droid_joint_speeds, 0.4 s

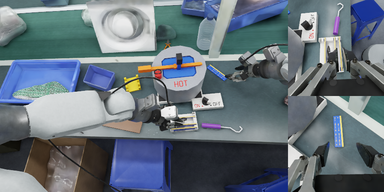R joints -125 -47 65 80 100 -19 -21, 651 -216 61, 43 40 -81, 67 -74 0, 60. L joints 113 51 -63 -115 -87 7 22, 400 5 87, 9 -63 -77, -99 -13 -1, 11. Camera 141 34 850, 44 15 -89, 8 -99 -12

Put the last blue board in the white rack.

[-0.06, -0.04, 0.02, -0.05, 0.00, 0.03, -0.01, 0.58, 0.00, 0.00, 0.00, 0.00, 0.00, 0.00, -0.01, 0.90]
